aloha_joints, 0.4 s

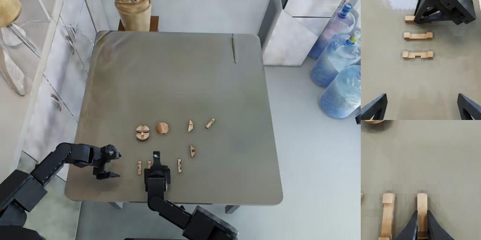R joints -23 -1 61 -85 -10 -58 63, 430 42 14, 64 4 -77, 6 -100 0, 10. L joints 50 -49 -66 78 45 -59 -25, 417 201 68, 3 -64 -77, -100 -5 0, 81. Camera 78 -49 1154, 45 0 -89, 3 -100 1
[0.865, -0.848, -1.149, 1.360, 0.779, -1.022, -0.440, 0.81, -0.408, -0.009, 1.071, -1.482, -0.167, -1.016, 1.093, 0.10]

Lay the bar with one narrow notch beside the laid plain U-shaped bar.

[0.865, -0.848, -1.149, 1.360, 0.779, -1.022, -0.440, 0.82, -0.413, -0.007, 1.073, -1.480, -0.166, -1.014, 1.096, 0.02]
